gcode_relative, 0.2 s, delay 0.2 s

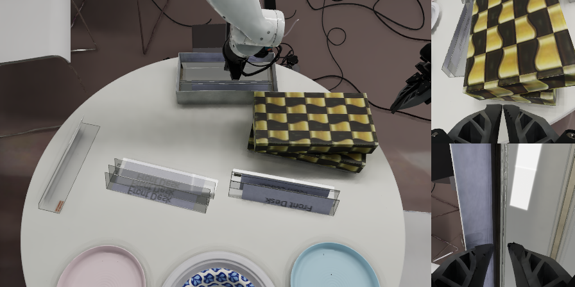R 262 -48 42, -43 -23 -87, 90 -2 -43, 11. L 498 330 136, 30 -65 -70, -90 4 -43, 0. Camera 964 -94 803, -50 1 -87, 2 100 0

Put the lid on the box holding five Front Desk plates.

T1 G91 G1 X19.8 Y9.8 Z39.6 A-0.1 B-0.1 C0.0 S11.6
